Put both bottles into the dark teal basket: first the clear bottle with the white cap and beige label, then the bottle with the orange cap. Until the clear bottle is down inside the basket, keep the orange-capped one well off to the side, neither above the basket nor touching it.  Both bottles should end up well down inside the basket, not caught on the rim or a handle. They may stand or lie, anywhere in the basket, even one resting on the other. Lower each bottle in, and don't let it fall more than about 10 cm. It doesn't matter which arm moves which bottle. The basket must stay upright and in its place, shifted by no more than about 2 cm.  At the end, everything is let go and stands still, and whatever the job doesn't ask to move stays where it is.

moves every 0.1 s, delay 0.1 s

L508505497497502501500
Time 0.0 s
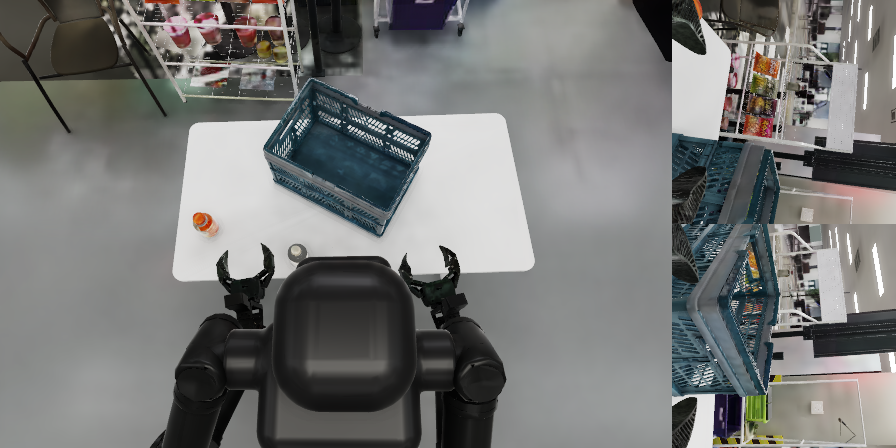C573 R554779325475506597597505525095e559737188 L432786328484504599598489517095e421741195

L516509495493504501500
L523513492488507502500
L526513491485509503500e477483496
L527513491482511503500e472481499
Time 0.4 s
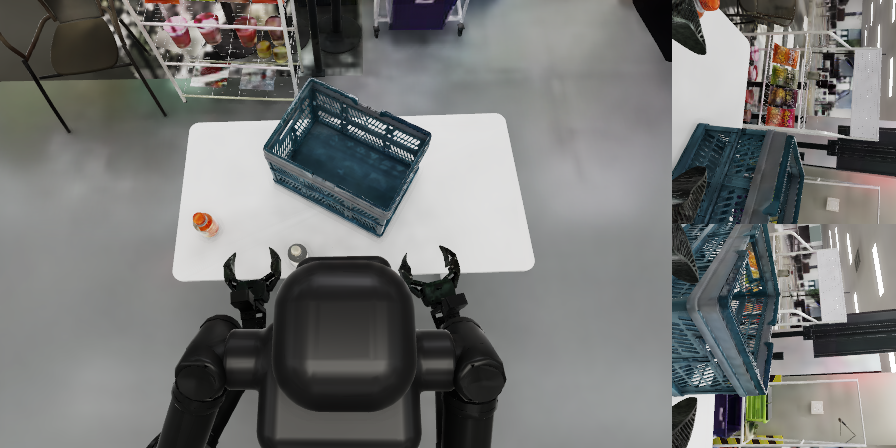C573 R554779325475506597597505525095e559737188 L440792325492520598599494510095e417737194

L528513491480512503500
L526511492480512504500
L524509494481512504500
L525508494481512504500
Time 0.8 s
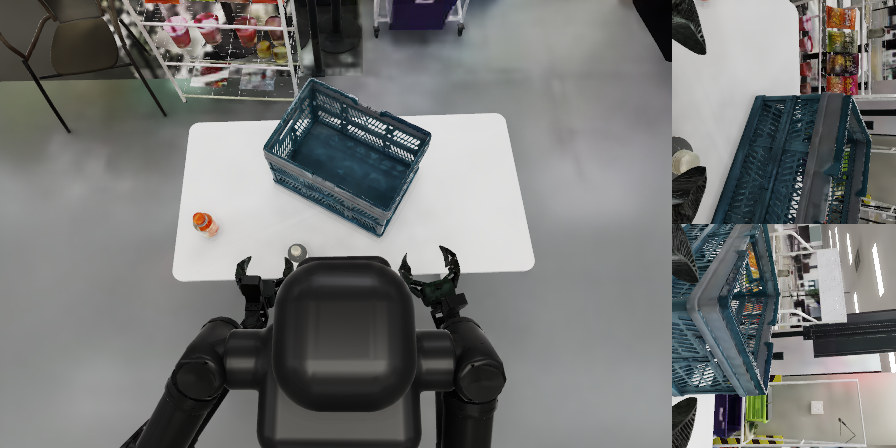C573 R554779325475506597597505525095e559737188 L451800320507550586600499493095e407734197

L526508494481512504500
L523504497485510503500
L520503500488509503500
L513503503491506502500
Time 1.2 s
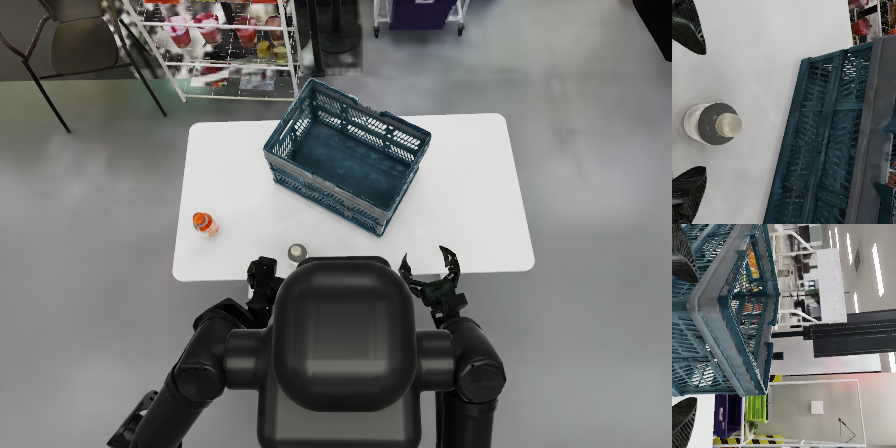C573 R554779325475506597597505525095e559737188 L461806316516572567597500477095e404740205

L507501507495504501500
L502500506
L499499505
L499500502
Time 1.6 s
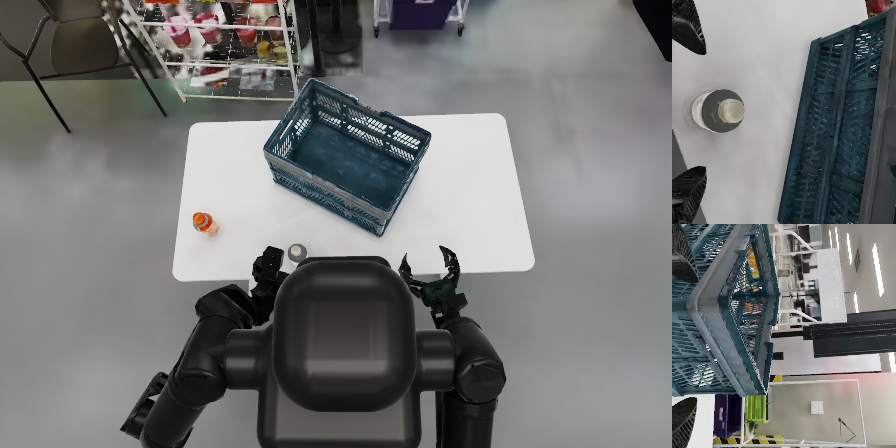C573 R554779325475506597597505525095e559737188 L463806318518575563596499473095e406746211

hold
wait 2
L502508505498500501494
L505517510495500502494
L508523515493500502482
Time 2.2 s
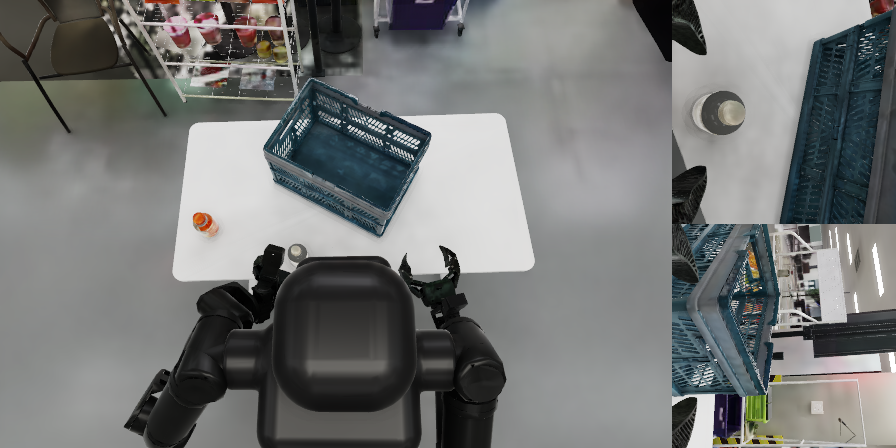C573 R554779325475506597597505525095e559737188 L464810319516578560596500474091e409749215

L509526519491500502484
L507523518495500501476
L505518518499500500483
L503515508499500500477
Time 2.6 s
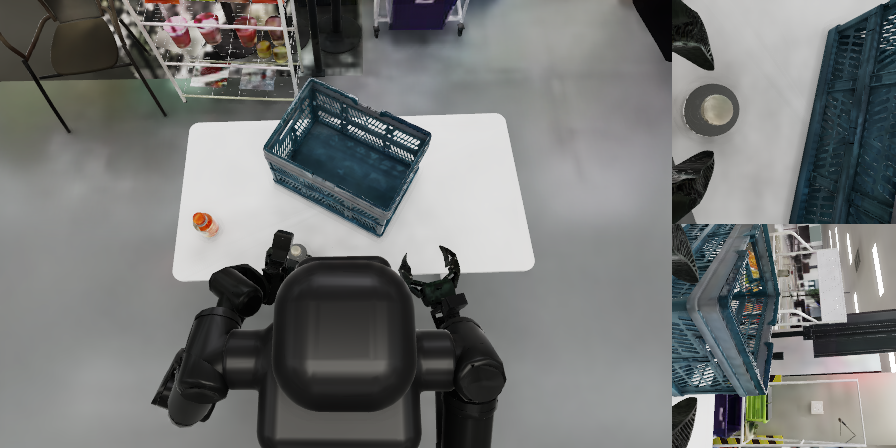C573 R554779325475506597597505525095e559737188 L466820326515583554597500474066e416757225

L503509506500500500484
L503504502500501500460
L502501501500501500460
L501500500501500500460
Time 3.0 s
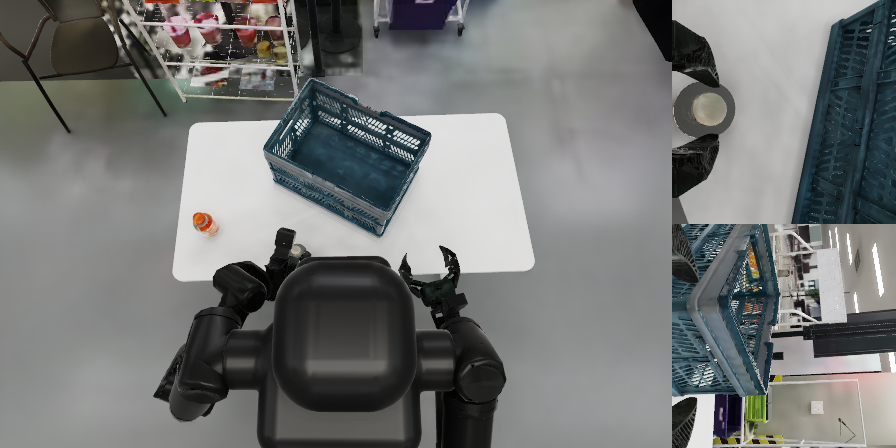C573 R554779325475506597597505525095e559737188 L467822328515583554596500474031e416758227

L500501499500500500470
L500501499500500500470
L500501499500500500470
hold
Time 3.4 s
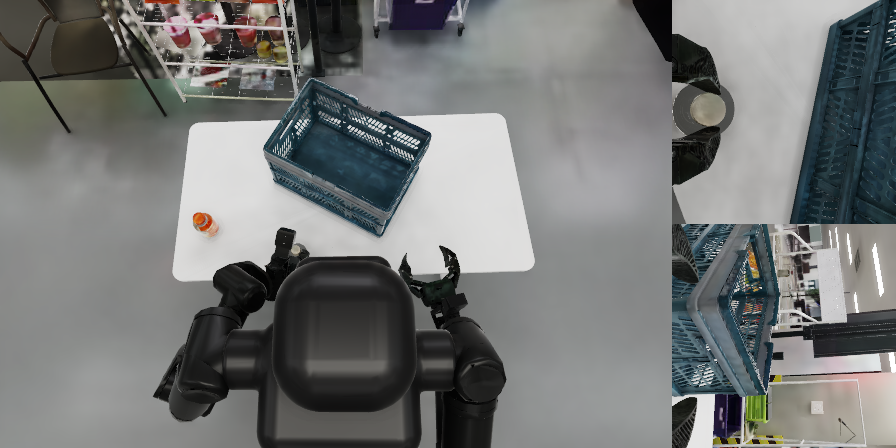C573 R554779325475506597597505525095e559737188 L467822328515583554597500474031e416758227

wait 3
L501493499
L501485500
L502469505
L503457510
L507444516e533516526
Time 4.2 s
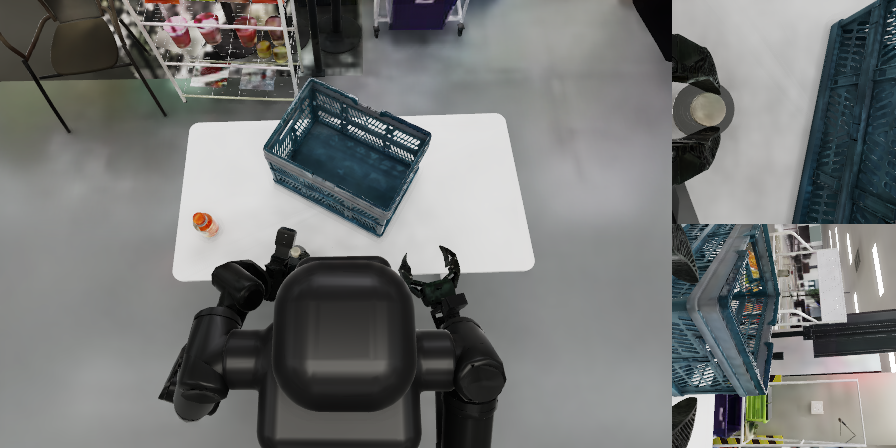C573 R554779325475506597597505525095e559737188 L468813326515584552596500473031e420760230

L509438519503500499490e517513546
L510436525503501499490
L510436525e434476583
L515428528501502500490e401443607
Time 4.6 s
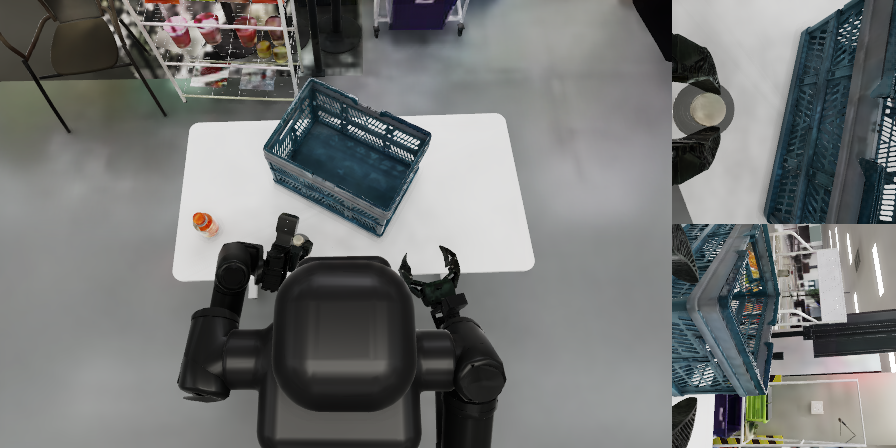C573 R554779325475506597597505525095e559737188 L474792332518582554596497472031e418757249

L512432526499502503490e409419614
L511440526499502505490e442413602
L513443530501502504490e476423582
L519446535503503502490
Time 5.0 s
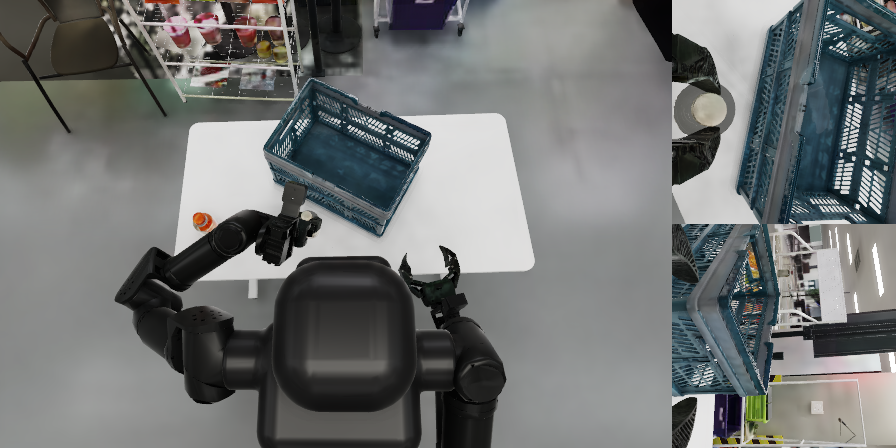C573 R554779325475506597597505525095e559737188 L480768342518584551595498469031e396735283

L522449537503503501490
L527455540502503500490e521459546
L529459543502504500490
L530469546502504500490
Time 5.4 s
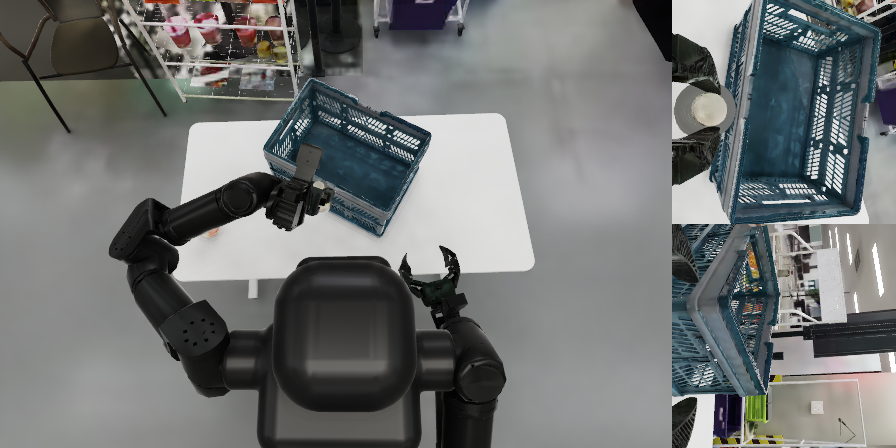C573 R554779325475506597597505525095e559737188 L490752357520584551593500464031e402717303

L533477549502503500490
L533495548501503500490e533471526
L534508547501503500490e533474522
L523517540
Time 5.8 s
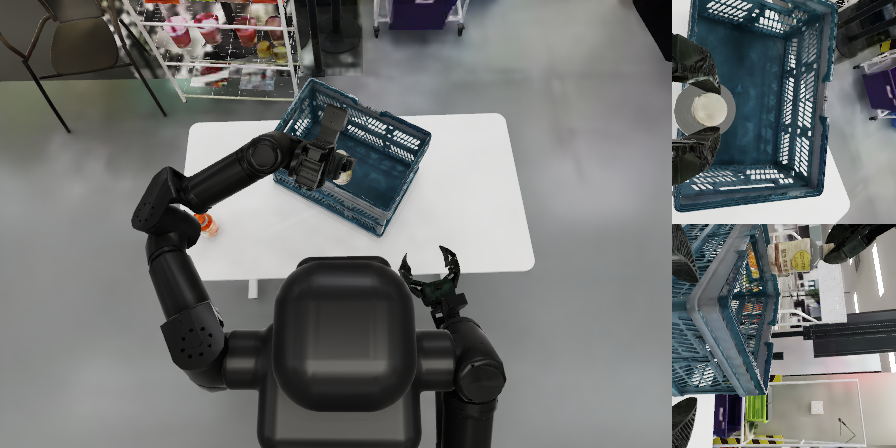C573 R554779325475506597597505525095e559737188 L504750377523583551591500459031e416709314

L521521530500501500490
L514518519
L509512512
L506505505
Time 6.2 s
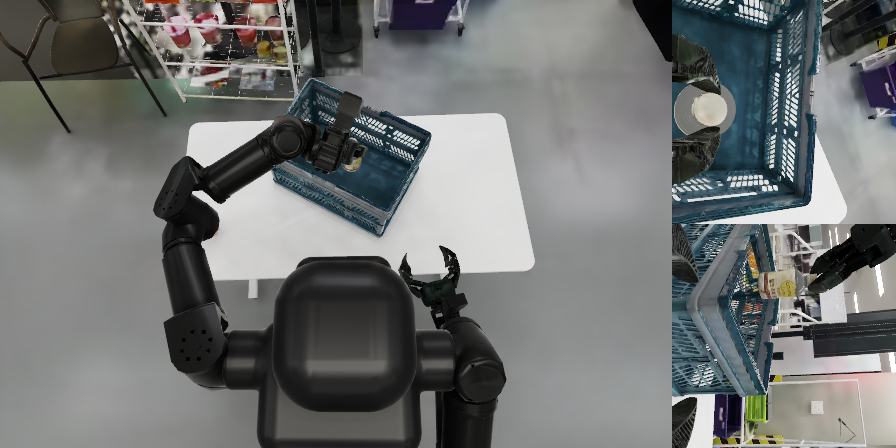C573 R554779325475506597597505525095e559737188 L510758386523583550591500458031e424708318

L503500501
L502497501
L502497501
L502496501
L502496500
L501497501
L501497501
L501497501
L501498500
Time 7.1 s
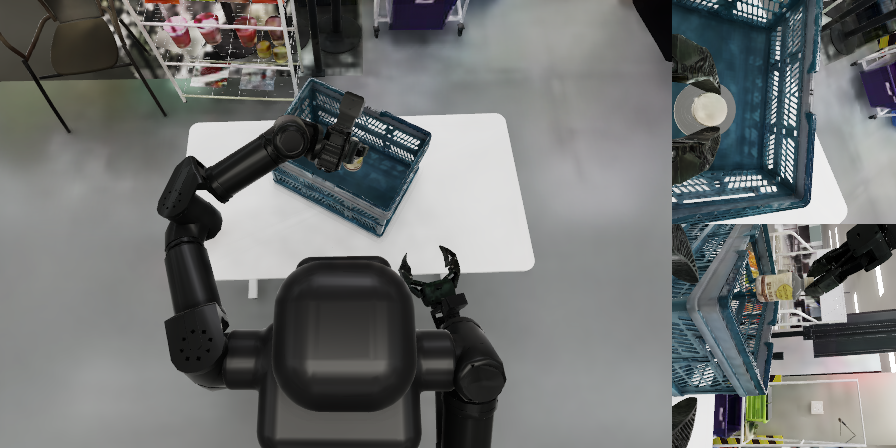C573 R554779325475506597597505525095e559737188 L511758386524583550591500458031e425708318

hold
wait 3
L502509502
L504518505
L506534507500501501490
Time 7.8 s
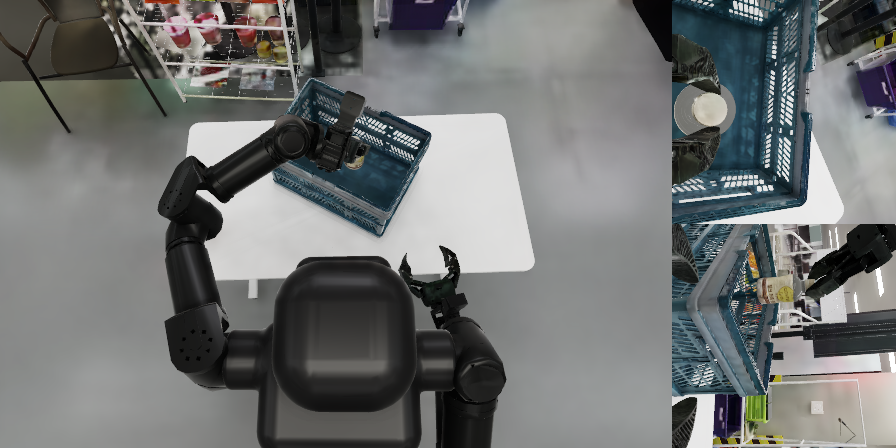C573 R554779325475506597597505525095e559737188 L512760387524582551591499458031e427709318

L508544509
L509552509
L510556510
L509559511
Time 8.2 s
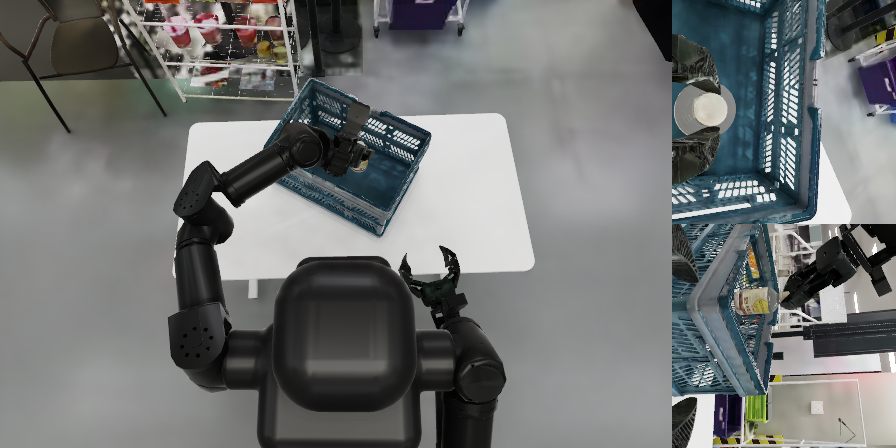C573 R554779325475506597597505525095e559737188 L517779393525582552590500457031e433714317

L509559511
L509558511
L509558512
L506550510
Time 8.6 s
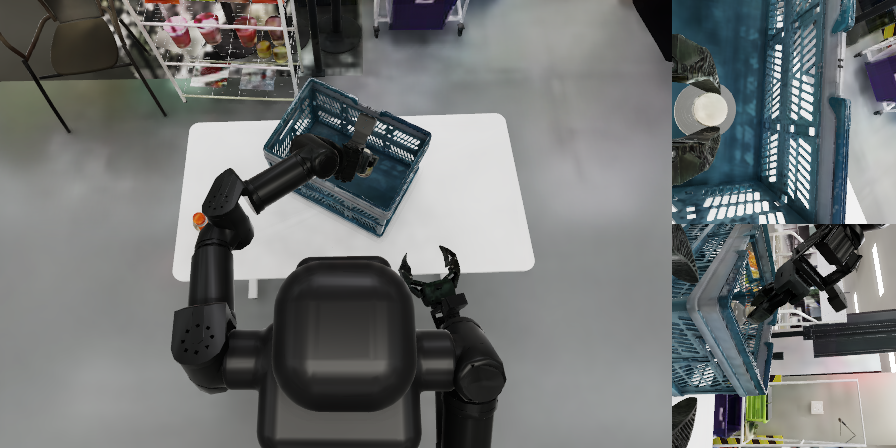C573 R554779325475506597597505525095e559737188 L522801398525582551590499457031e444720316

L502541507
L500528505
L498522501
L496514500500500500490
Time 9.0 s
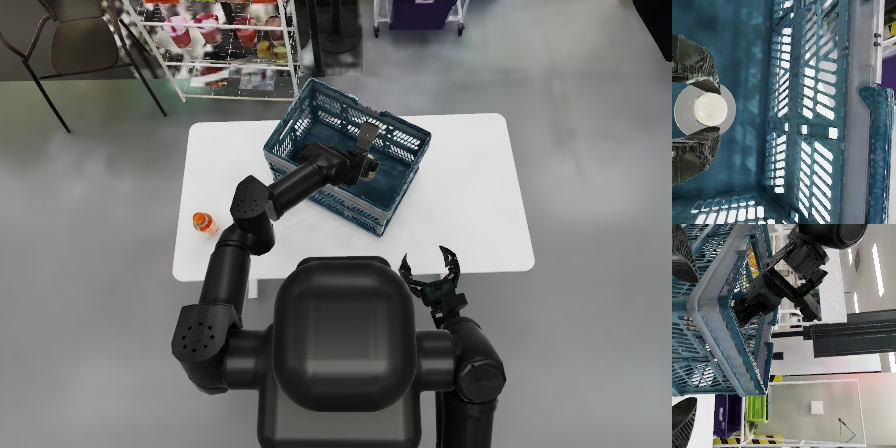C573 R554779325475506597597505525095e559737188 L524813401525582552590500457031e454722314

L497508498
L499503499
L499502500
L499502500
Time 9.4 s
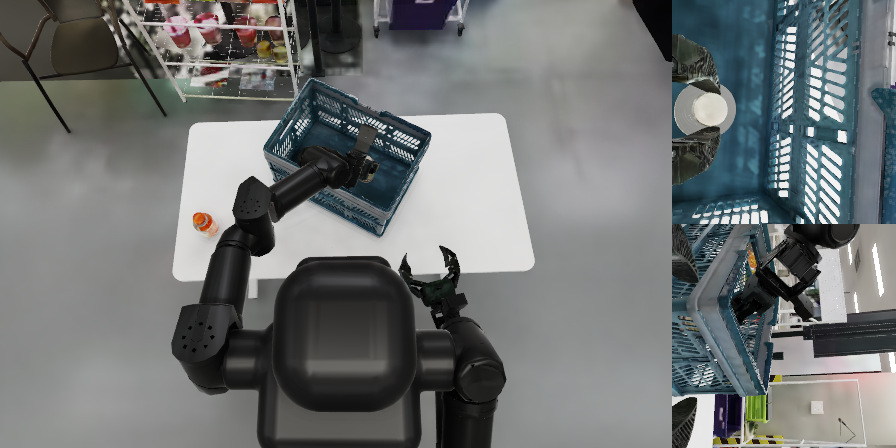C573 R554779325475506597597505525095e559737188 L523815400525582551590499457031e454723314

hold
hold
hold
L500500501500500500540
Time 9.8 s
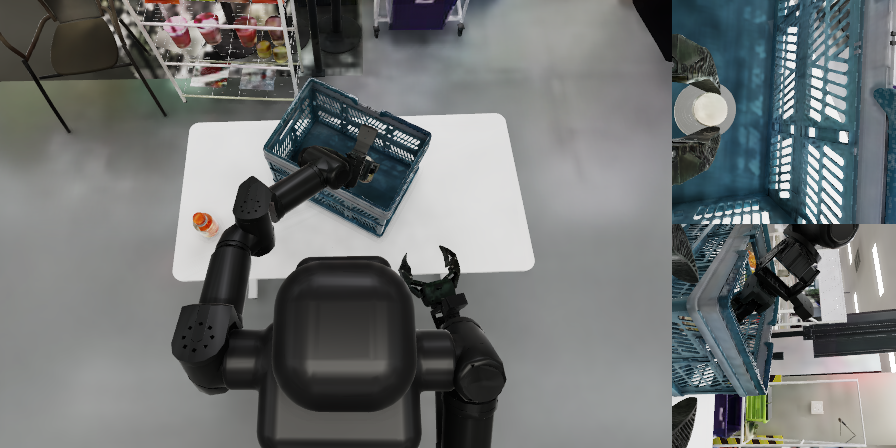C573 R554779325475506597597505525095e559737188 L523815400525582551590500457031e454723314

L500499500500500500540
L499497499500500500540
L498497496500500500540
L494487494500500500529
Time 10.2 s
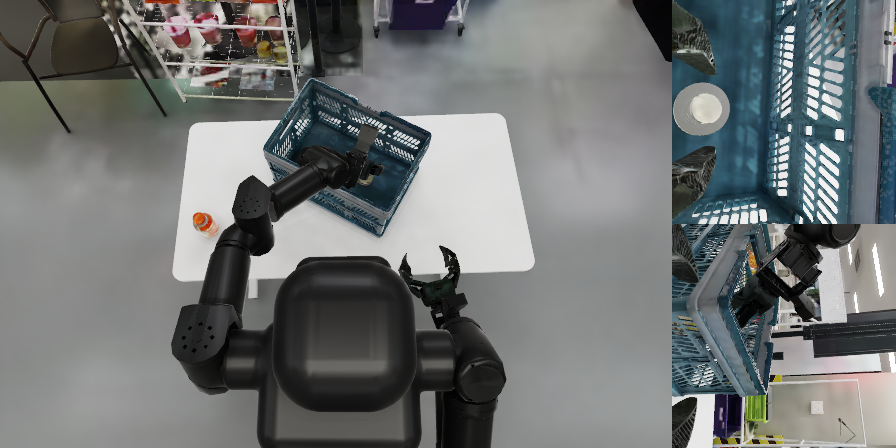C573 R554779325475506597597505525095e559737188 L523813400525582552590500457076e451722315

L492479491499500500518
L486467487500500500508
L481459482
L477454476
